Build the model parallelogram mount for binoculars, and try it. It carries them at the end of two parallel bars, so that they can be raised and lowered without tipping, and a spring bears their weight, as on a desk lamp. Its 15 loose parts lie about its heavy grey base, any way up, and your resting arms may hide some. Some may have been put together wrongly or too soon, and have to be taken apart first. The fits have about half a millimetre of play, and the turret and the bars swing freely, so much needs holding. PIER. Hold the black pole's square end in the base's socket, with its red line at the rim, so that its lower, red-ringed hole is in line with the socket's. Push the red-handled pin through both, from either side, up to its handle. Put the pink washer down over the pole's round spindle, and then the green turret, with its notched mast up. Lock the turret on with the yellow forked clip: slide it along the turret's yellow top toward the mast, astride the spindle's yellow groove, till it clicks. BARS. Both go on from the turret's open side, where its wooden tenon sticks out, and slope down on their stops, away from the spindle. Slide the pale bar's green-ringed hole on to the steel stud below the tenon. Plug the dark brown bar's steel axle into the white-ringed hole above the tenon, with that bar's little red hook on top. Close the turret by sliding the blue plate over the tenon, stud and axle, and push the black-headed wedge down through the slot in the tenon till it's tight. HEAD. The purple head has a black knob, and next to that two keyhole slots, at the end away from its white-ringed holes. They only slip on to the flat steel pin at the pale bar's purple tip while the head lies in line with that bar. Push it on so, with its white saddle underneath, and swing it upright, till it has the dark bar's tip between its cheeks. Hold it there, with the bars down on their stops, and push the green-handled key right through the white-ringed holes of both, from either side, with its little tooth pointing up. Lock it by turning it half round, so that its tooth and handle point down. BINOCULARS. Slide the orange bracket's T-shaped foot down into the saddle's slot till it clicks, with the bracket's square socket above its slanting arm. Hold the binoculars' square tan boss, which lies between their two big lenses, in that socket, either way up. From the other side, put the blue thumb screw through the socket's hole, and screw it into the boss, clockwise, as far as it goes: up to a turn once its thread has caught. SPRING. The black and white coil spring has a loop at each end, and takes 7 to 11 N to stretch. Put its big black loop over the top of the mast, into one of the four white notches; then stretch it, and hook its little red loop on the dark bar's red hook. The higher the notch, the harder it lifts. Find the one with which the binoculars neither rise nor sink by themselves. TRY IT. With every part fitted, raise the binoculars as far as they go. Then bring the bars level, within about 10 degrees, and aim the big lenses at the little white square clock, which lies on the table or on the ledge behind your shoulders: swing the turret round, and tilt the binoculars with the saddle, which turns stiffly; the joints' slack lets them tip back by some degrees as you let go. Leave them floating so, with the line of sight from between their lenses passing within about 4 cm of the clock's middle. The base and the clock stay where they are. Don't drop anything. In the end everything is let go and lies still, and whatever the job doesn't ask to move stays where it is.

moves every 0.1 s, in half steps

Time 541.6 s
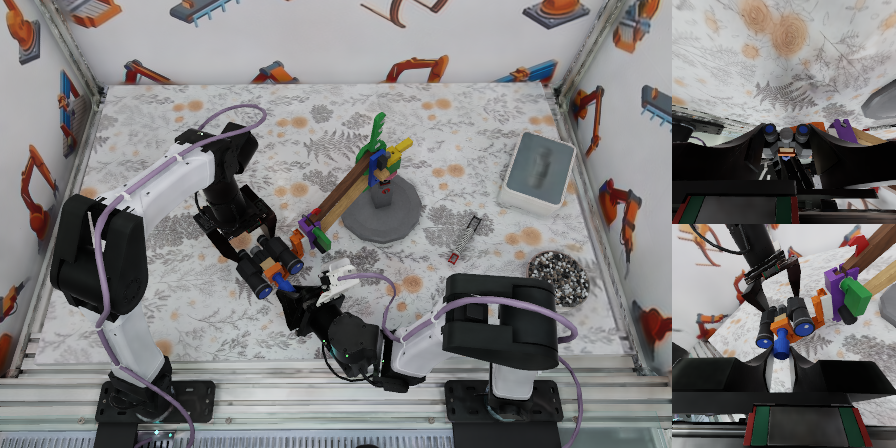C561 R479713338441508580575541551023 L464718358511599492578497563065

R505488496462500551490 L505500493
R506488499462500551490 L503500495
R506488499462500551490 L503500495
R507486497463502552490 L505500493
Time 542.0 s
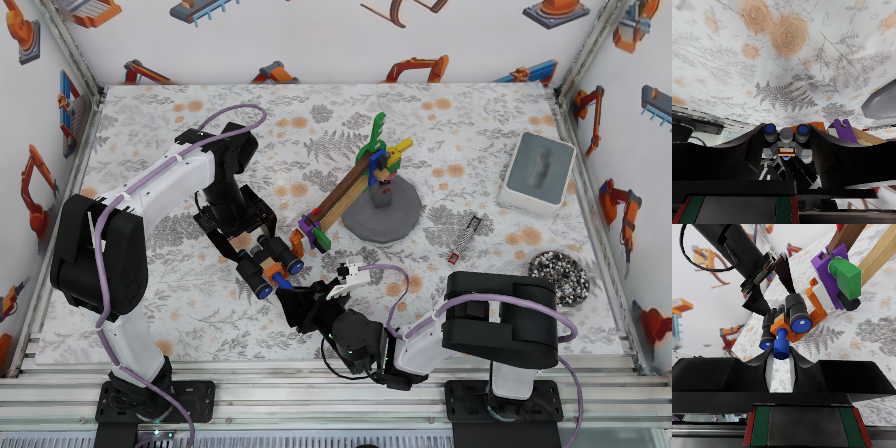C561 R479713338441509580566563541023 L464718358511599492578497563065

R507486497463502552490 L505500493
R508486499463502552490 L503500495
R507488500463502552490 L503500495
R506488502462504554490 L502502497
